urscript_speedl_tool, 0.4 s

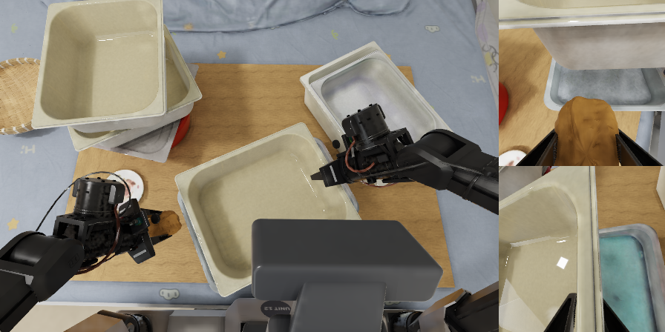R 159 552 142, -46 89 5, 83 41 38, 16. L -192 563 31, 37 91 18, 42 1 -91, 45. Camera 763, 0 96 29, 100 0 0

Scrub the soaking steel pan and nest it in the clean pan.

speedl(in_tool([-0.001, 0.002, 0.000, 0.00, 0.00, 0.00]), a=5) # right
rq_move(255) # right
speedl(in_tool([0.024, -0.002, 0.006, 0.00, -0.03, -0.01]), a=5) # left
rq_move(178) # left
